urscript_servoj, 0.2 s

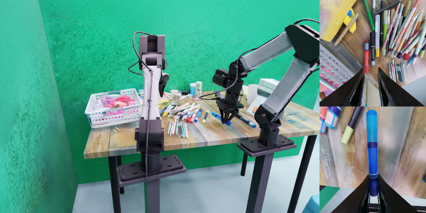R joints 18 68 34 -47 -1 20, 184 -168 43, 14 7 -99, -4 -100 -8, 16. L joints -19 133 128 -82 5 21, 433 67 117, 3 -10 -99, -65 -76 6, 31. Camera -524 371 421, 89 -29 -35, -31 -95 -1
servoj([0.3105, 1.1823, 0.5902, -0.8220, -0.0256, 0.3574]) # right
rq_move(213) # right
servoj([-0.3344, 2.3195, 2.2296, -1.4232, 0.0830, 0.3670]) # left
rq_move(173) # left

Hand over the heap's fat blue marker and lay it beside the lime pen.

servoj([0.3166, 1.2242, 0.5128, -0.7115, 0.0608, 0.3707]) # right
rq_move(255) # right
servoj([-0.3331, 2.4366, 2.2847, -1.4395, -0.0055, 0.4303]) # left
rq_move(172) # left
